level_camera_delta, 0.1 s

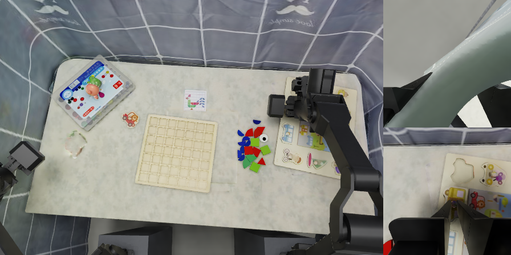R 287 805 316, 4 89 46, 100 0 -8, 7. L -446 685 92, -25 94 23, 68 0 74, 60. Camera 851, -3 95 30, 100 3 0

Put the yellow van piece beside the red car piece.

R500485500500500500493 L500500500500500500501
